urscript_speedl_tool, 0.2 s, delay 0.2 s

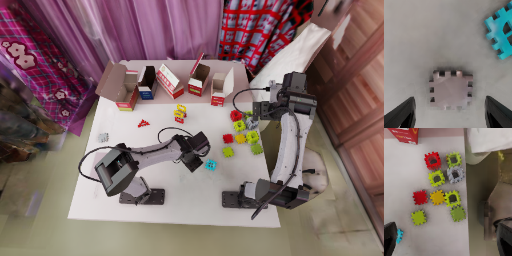R 290 650 408, 1 90 44, 100 0 -2, 98. L -2 902 302, 14 98 11, 65 0 -76, 69. Camera 944, 0 88 47, 100 0 0

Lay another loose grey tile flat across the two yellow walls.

speedl(in_tool([0.000, 0.000, 0.000, 0.00, 0.00, 0.00]), a=5) # right
rq_move(0) # right
speedl(in_tool([0.000, 0.000, 0.000, 0.00, 0.00, 0.00]), a=5) # left
rq_move(74) # left
